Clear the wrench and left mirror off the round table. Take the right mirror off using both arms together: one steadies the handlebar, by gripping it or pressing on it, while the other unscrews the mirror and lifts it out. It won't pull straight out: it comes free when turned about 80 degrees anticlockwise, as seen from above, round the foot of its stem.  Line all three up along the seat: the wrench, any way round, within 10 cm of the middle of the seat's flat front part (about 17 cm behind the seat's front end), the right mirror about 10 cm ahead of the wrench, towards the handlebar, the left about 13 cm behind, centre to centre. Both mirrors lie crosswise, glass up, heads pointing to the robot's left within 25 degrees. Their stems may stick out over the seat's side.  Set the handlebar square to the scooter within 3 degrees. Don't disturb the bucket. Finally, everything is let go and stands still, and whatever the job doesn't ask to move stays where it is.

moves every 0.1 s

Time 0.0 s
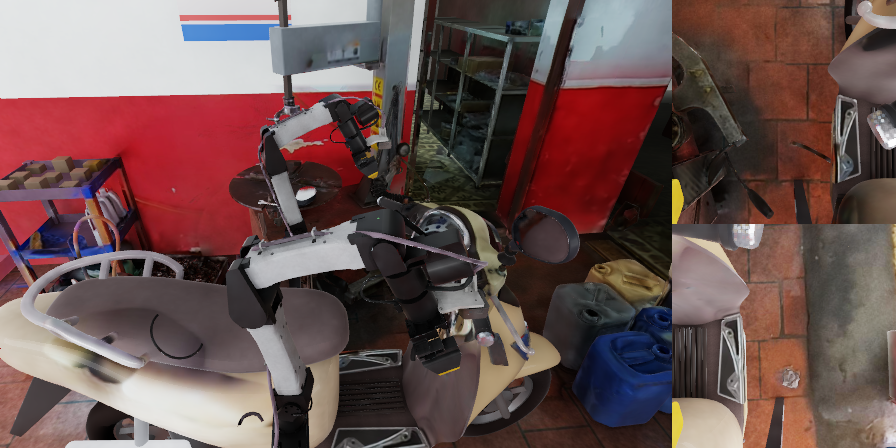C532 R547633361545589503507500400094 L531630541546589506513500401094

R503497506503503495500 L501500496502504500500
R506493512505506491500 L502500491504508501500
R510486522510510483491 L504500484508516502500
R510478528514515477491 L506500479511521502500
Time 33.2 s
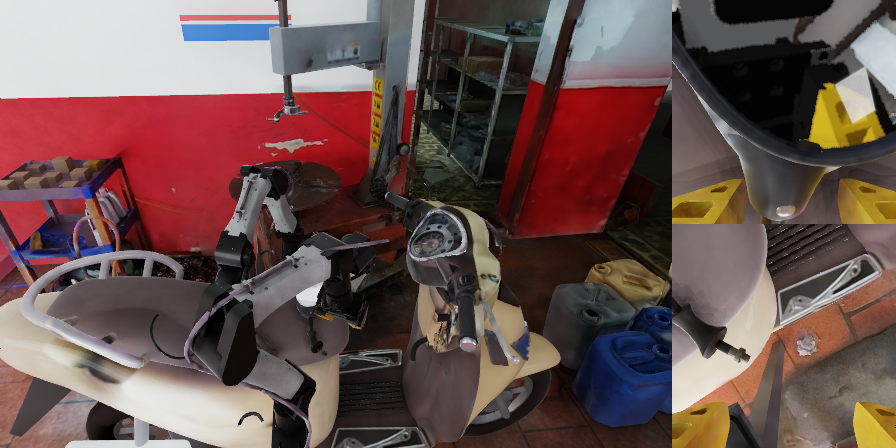C532 R505668406509597524593500463052 L438697432502600502563497577039

L503491492496498500500
L501496489497499501500
L498501486497499501500
L496501480
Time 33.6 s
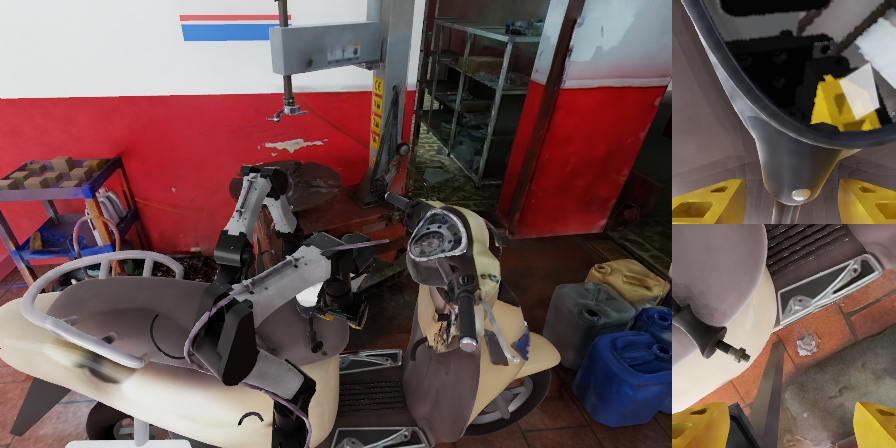C532 R505668406509597524593500463053 L438697429502600500563499578039

L495503477
L491502480
L487501484500501500500
L483500487501502500500
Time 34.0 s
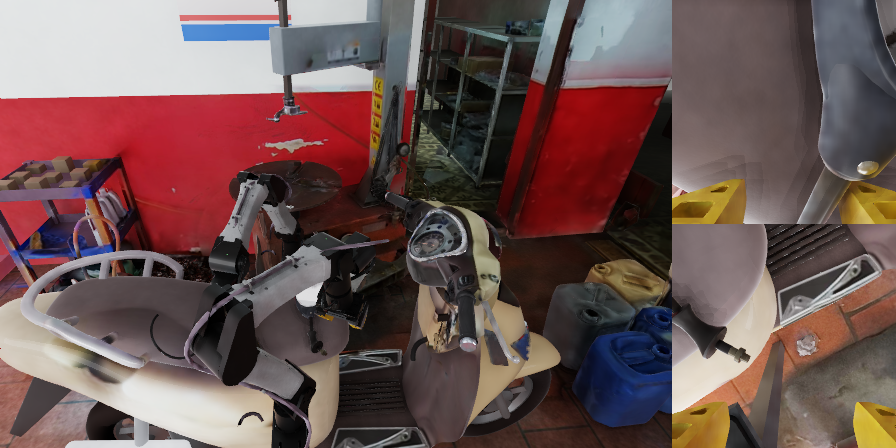C532 R505668406509597524593500463053 L436697422502600499563500577039

L479500488501504500500
L476500490500504500500
L476501492500504501500
L479501495501504500500
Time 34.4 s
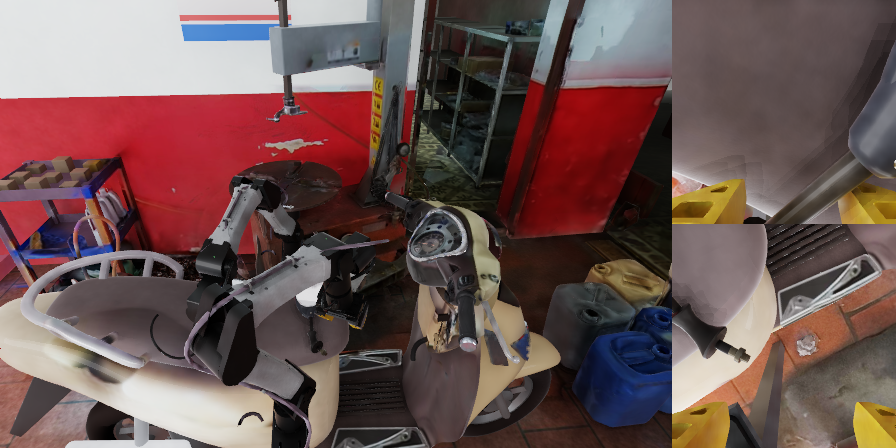C532 R505668406509597524593500463053 L429697419502600498567500574039

L482502497501503500500
L490500500
L496497503
L498476504
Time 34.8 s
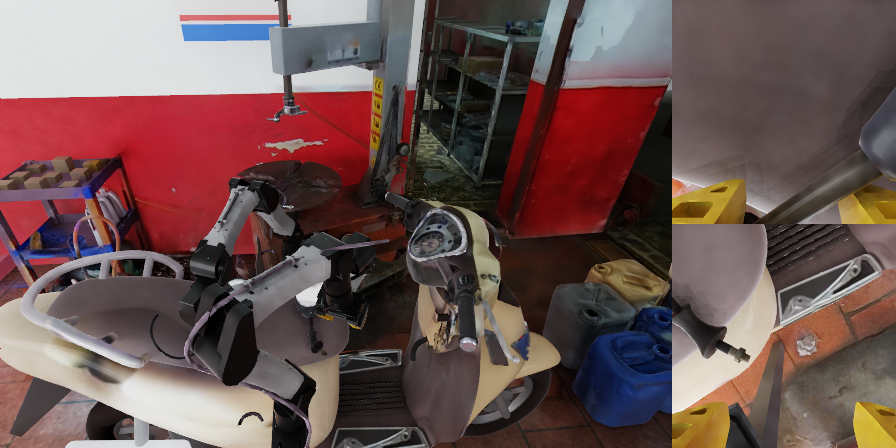C532 R505668406509597524593500463053 L427697419503600500569498573039

L498457504
L493437502498500502500
L489428502495500503500
L490446502494500503500
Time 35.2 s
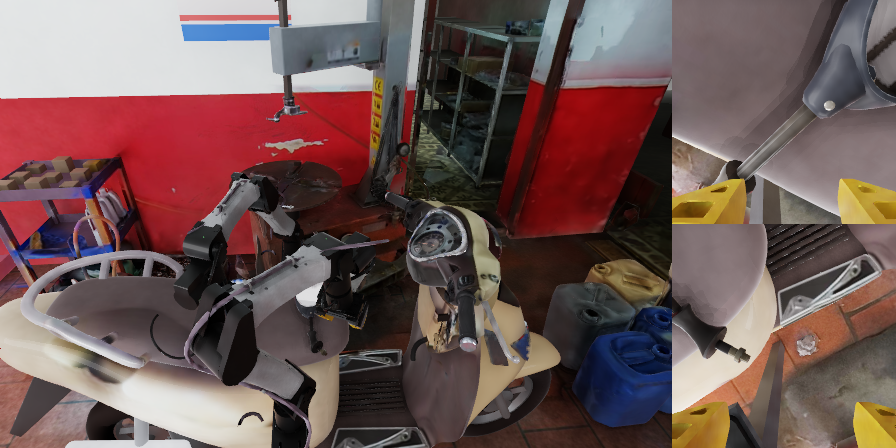C532 R505668406509597524593500463053 L427681422504600503569495572039

L491467499494500503500
L494483500496499503500
L496489502
L496490502
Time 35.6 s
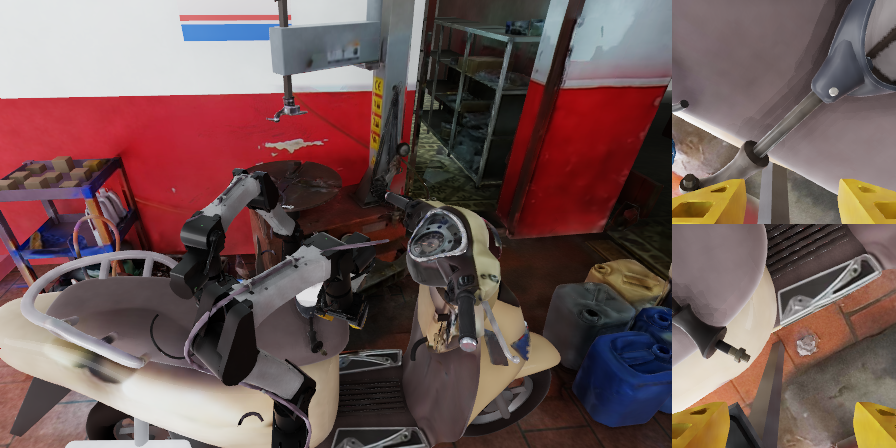C532 R505668406509597524593500463053 L426677421503600500569497572039

L496490502
L496490502
L497492502
L497495501
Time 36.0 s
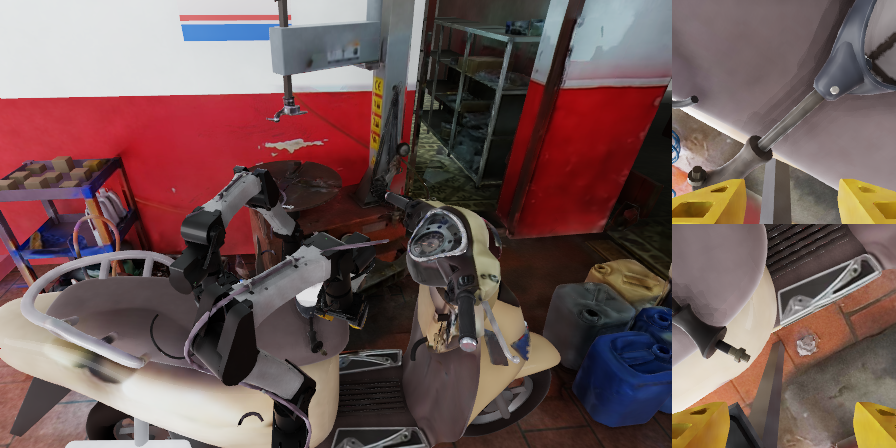C532 R505668406509597524593500463053 L426675421502600498569500573039

L499499501
hold
hold
hold
L522501509501493499500
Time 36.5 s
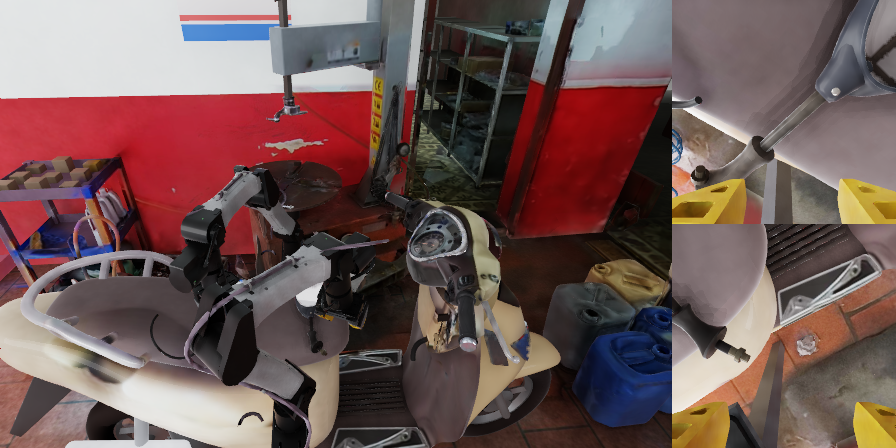C532 R505668406509597524593500463053 L425675422501600499569500573039

L543500518501485499500
L563499530501477499500
L576498532499470500500
L577500539500467500500
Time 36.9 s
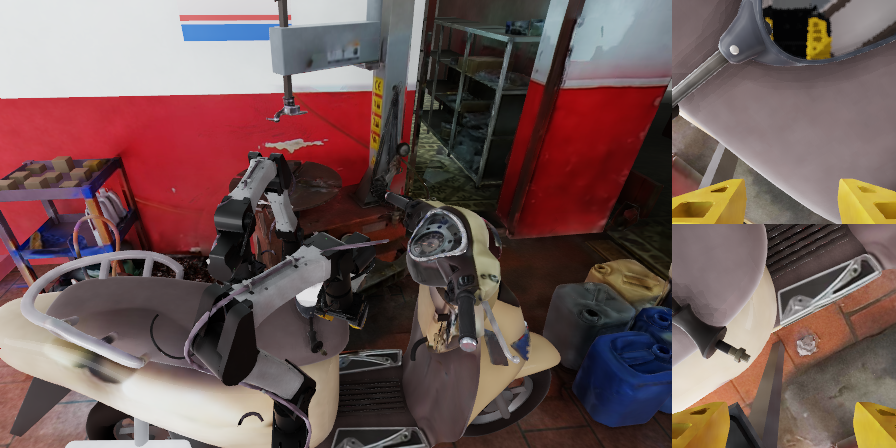C532 R505668406509597524593500463053 L444673432502600499550500587039

L573503543501466499500
L568505548502464500500
L566506550502462500500
L563506554501459500500
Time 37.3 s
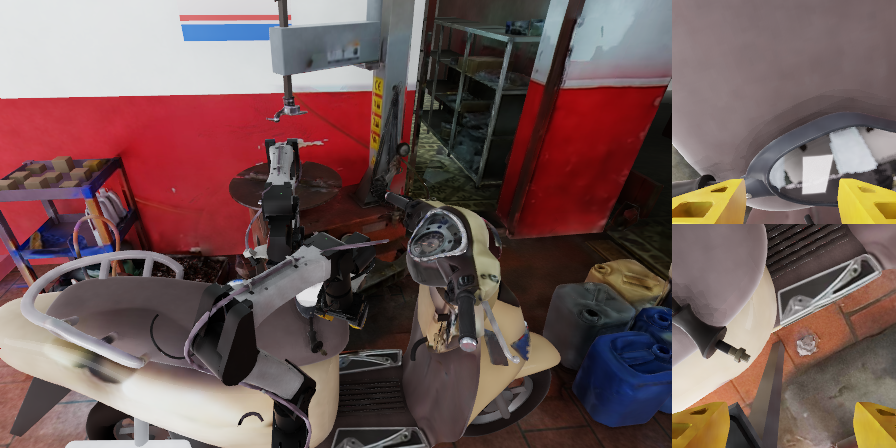C532 R505668406509597524593500463053 L468672448502600500512500599039

L560506556501457500500
L557507559501453500500
L556507560502450500500
L551509564502447501500
